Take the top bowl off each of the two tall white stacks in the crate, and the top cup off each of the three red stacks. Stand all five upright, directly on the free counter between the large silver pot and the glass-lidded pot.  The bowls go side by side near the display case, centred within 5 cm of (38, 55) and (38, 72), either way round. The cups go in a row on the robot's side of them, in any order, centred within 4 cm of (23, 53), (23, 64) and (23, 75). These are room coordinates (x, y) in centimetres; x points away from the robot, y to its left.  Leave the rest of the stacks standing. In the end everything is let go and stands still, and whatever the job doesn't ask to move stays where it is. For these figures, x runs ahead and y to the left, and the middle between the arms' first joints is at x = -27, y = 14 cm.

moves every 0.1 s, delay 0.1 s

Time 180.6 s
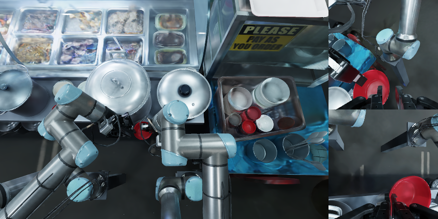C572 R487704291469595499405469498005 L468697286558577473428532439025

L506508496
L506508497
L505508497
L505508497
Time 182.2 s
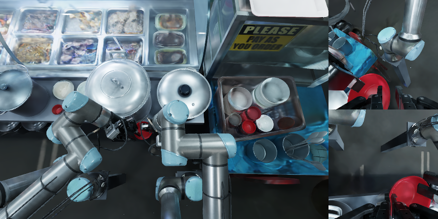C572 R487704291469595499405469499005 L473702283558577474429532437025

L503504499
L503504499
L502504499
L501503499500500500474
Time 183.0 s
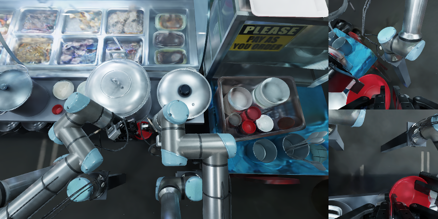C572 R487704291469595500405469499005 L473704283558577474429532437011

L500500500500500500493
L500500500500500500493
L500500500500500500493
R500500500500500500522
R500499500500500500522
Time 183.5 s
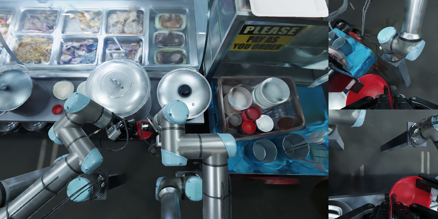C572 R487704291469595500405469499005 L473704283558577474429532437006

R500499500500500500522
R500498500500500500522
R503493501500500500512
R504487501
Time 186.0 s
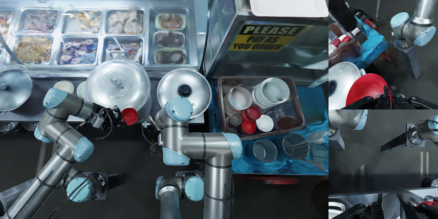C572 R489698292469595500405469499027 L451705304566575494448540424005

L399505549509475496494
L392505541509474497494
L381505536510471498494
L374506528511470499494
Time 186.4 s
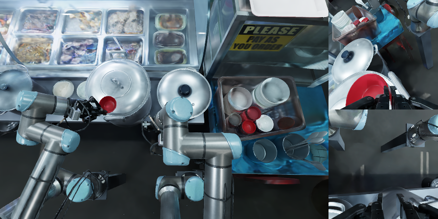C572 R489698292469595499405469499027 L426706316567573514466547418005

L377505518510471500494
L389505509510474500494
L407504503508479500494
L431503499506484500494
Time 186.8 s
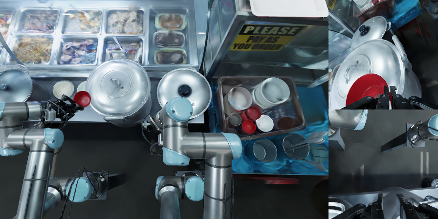C572 R489698292469595499405469499027 L398708320562570535486554417005

L455502498504490500494
L474501498502494501494
L486500499501497501494
L493500499
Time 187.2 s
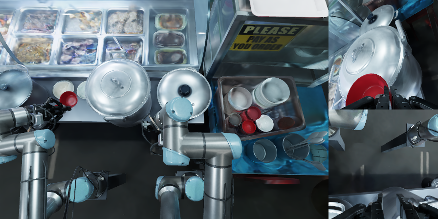C572 R489698292469595499405469499027 L388708320559569541492556418005

L496500500
hold
hold
hold
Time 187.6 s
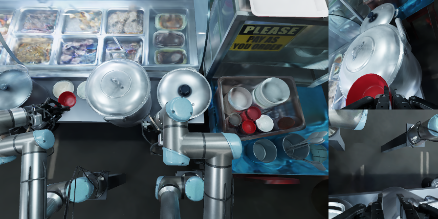C572 R489698292469595499405469499027 L386708319558570542493556417005

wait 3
L498505504
L490518514498499500494
L478539529496497500494
L463566543493495500494
L448595553490493499494
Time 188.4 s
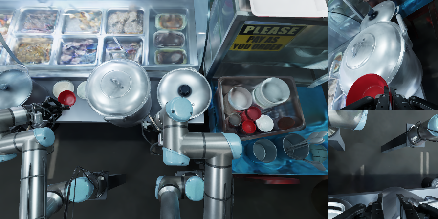C572 R489698292469595499405469499027 L384712323557570542493555417005

L456582543492495499494
L447601543490494499494
L440619538489493499494
L451599528491494499494
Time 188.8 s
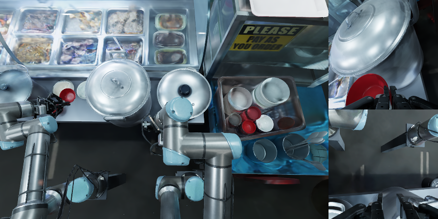C572 R489698292469595499405469499027 L372732334556573540498549413005

L445616522490494499494
L444627512489493498494
L456603507491495498494
L456610499491495498494
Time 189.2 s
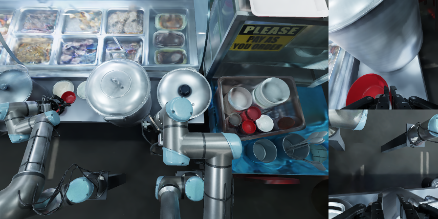C572 R489698292469595499405469499027 L359759341554576536503542409005

L460607492491495498494
L464602488492495498494
L472584487493496498494
L482558489495497498494
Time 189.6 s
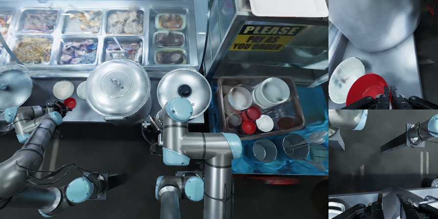C572 R489698292469595499405469499027 L349784340554577533507535407005

L490536492497498499494
L495519495
L498510497
L499505498
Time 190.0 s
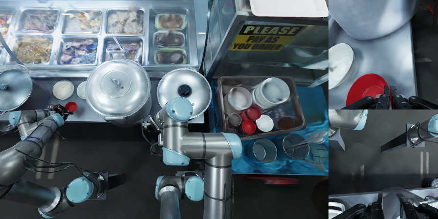C572 R489698292469595499405469499027 L345795338554578532510532406005

L500503498
L500502498
hold
hold
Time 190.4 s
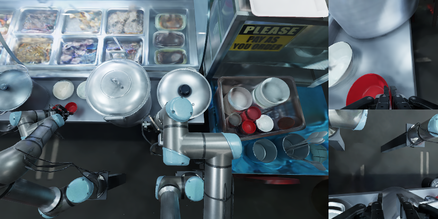C572 R489698292469595499405469499027 L345796338554578532510532406005

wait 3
R503501504
R513505518
R530510538501500499500
R553518562501500498500
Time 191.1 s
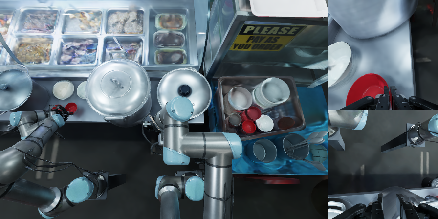C572 R491699294469595499405469499027 L345796337554578532510532406005

R581527582501501497500
R571523569500501497500
R595531577500501497500
R621539579500500497500
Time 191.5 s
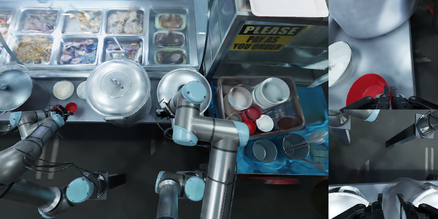C572 R505703309470596500404470499027 L345796337554578532510532406005

R603533563
R632543563500500497500
R601533543
R632544540
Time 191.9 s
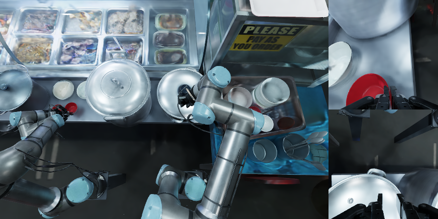C572 R531712326473596500404473499027 L345796337554578532510532406005

R603534527
R636546521499500500500
R606537512
R637549502
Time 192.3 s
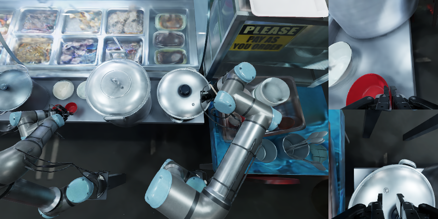C572 R559721334474596500404474499027 L345796338554578532510532406005

R606539498
R634551485499499501500
R603539485
R624550470499499502500
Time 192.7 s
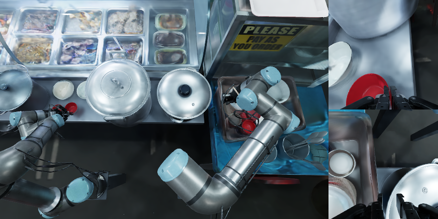C572 R588731335473596499404473499027 L345796338554578532510532406005

R594539474
R610548459500499503500
R615553447500499503500
R592543455
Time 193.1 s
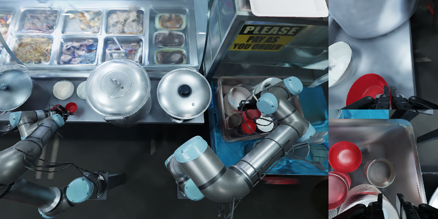C572 R617743327471596499404471498027 L345796338554578532510532406005

R590544448500500503500
R577540450
R561533457
R543524469
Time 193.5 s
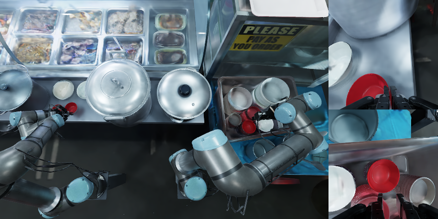C572 R636752317469595499405469498027 L345796338554578532510532406005

R526515481
R514508490
R507504495
R503502497
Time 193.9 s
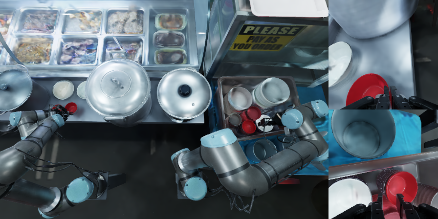C572 R644757311469595499405469498027 L345796338554578532510532406005

R501501499
R500501500
hold
hold
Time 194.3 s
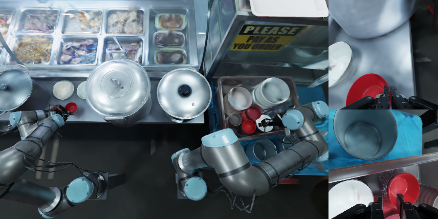C572 R645757310469595499405469498027 L345796338554578532510532406005

hold
R497505500 L500504500
R494511500 L500508500
R493516500 L500511500
R491519499 L501514500
R491520499 L501514500
R491521499 L501514500
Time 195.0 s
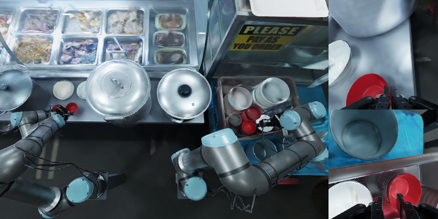C572 R643761310469595499405469498027 L345798338554578532510532406005

R491521500 L501514500
R493519500 L500513500
R494516500 L500512500
R495513500 L500510500
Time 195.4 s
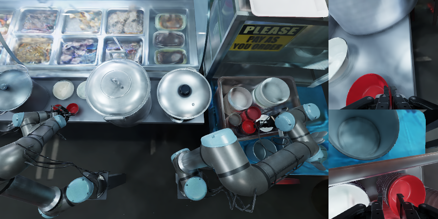C572 R641766310469595499405469498027 L345801338554578532510532406005

R496510500 L500508500
R497507500501500501474 L500505499500500500520
R498503500501500501474 L500503499500500500520
R499501500501500501474 L500502499500500500520
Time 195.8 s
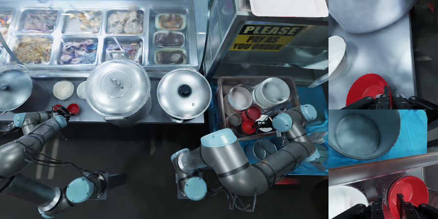C572 R640768310469595499405469498027 L345803338554578532510532406005

L500502499499500500520
R500500500500500500486 L500500499499500500516
R500499500 L499498499
R500493500 L498492499
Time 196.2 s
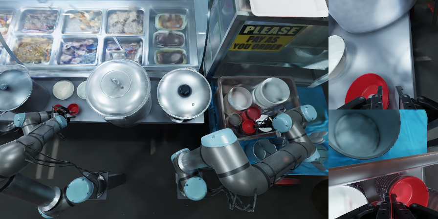C572 R640768310468595499405468498005 L345803338554578532510531406025

R500487500 L496487498
R500481500 L495485499
R501476499 L495486499
R501475499 L496489500
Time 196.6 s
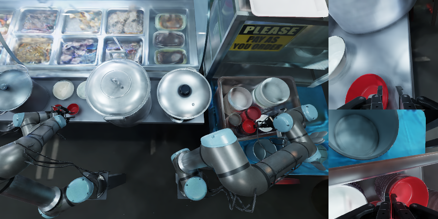C572 R640766310468595499405468498005 L345801337554578531510531405025

R501475499 L497491500
R501476499 L497492500
R501478499 L498493500
R501480499 L498493501
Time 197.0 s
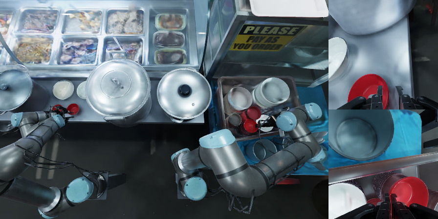C572 R640761310468595499405468498005 L344800337554578531510531405025

R501481499 L498494501
R501483499 L498494501
R501484499 L498495501
R501487499 L498495501
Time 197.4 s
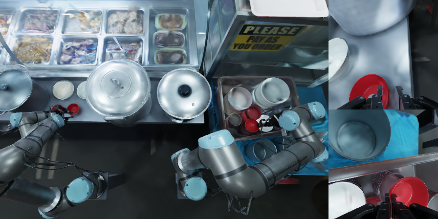C572 R640757310468595499405468498005 L344799336554578531510531405025

R501484499 L497490500
R502481498 L495486499
R502478498 L494481498
R502477498 L493480498
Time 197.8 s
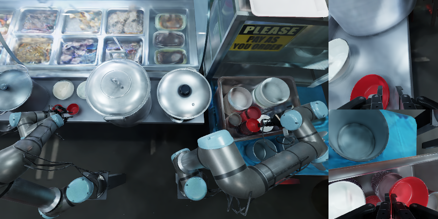C572 R640754309468595499405468498005 L344797336554578531510531405025

R501482499 L495484499
R501487499 L496488499
R501492499 L497492500
R501495500 L498495500
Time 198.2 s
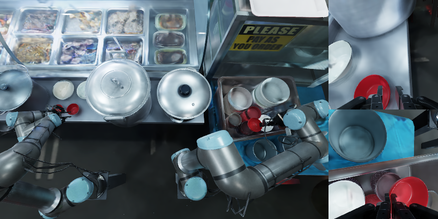C572 R640750309468595499405468498005 L343794336554578531510531405025

R501496500 L499496501
R501497500 L499497501
L499497501
L499498501
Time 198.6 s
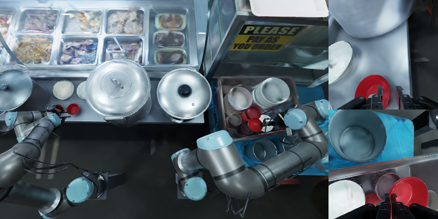C572 R641749309468595499405468498005 L342793336554578531510531405025

hold
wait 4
L505492502501501500500
L518470508501504501500
L539436514502508502500
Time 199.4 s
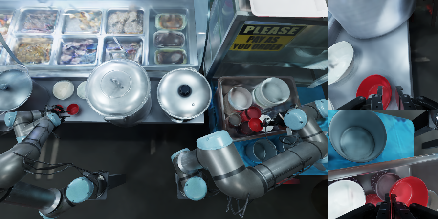C572 R641748309468595499405468498005 L342792336554578532510531406025

L563400515503512504500
L557411512502510503500
L574389503503513504500
L557416499502510503500
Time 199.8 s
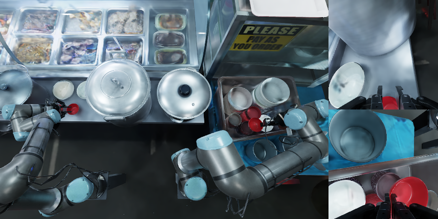C572 R641749309468595499405468498005 L353774339555578529502533406025

L572397487503512503500
L582385472504514504500
L568406473503511503500
L571402460503512503500
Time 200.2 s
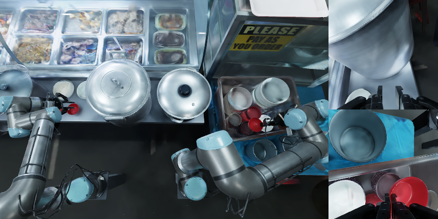C572 R641749309468595499405468498005 L372746337555579525490536407025

L564412455503511503500
L554427457503509502500
L538449467502507502500
L523469478501504501500
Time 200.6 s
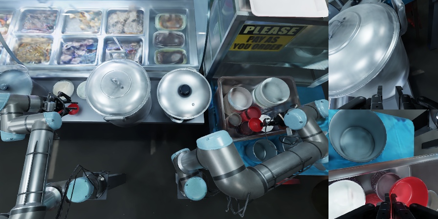C572 R641749309468595499405468498004 L385728328556580523483538409025

L512484488
L506493494
L503497498
L502499499
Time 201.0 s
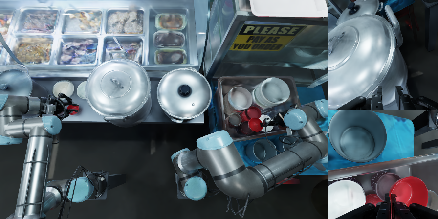C572 R641749309468595499405468498004 L390722324556580522480538410025

hold
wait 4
L505499501500502500500
L522494500500506499500
L547487499499512499500
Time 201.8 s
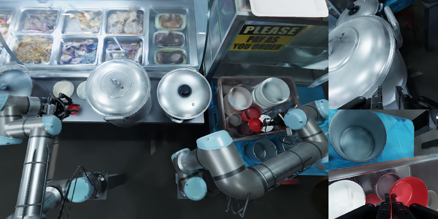C572 R641749309468595499405468498004 L391722324556580521479538410025

L577478494498519498500
L605470485497526498500
L627463472496531497500
L603469473497526498500
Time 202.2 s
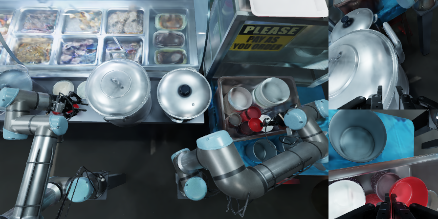C572 R641749309468595499405468498004 L406718323559580512468537413025

L611466460496528498500
L613463446496531498500
L589470454497525499500
L593468441496527499500
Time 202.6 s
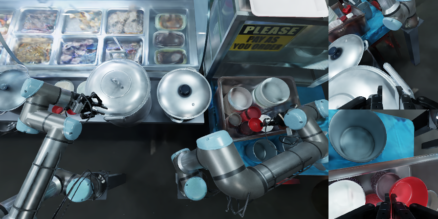C572 R641749309468595499405468498004 L434710315561579495448535422025

L589467433496527499500
L585467426496528499500
L575470427496526499500
L556476440497520500500
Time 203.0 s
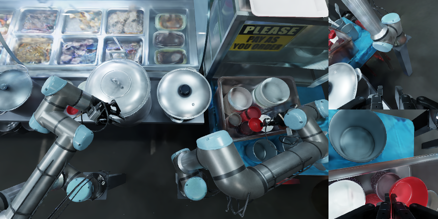C572 R641749309468595499405468498004 L456702301559578479432534435025

L536484458498514500500
L520490475498508500500
L510494487499504500500
L505497494
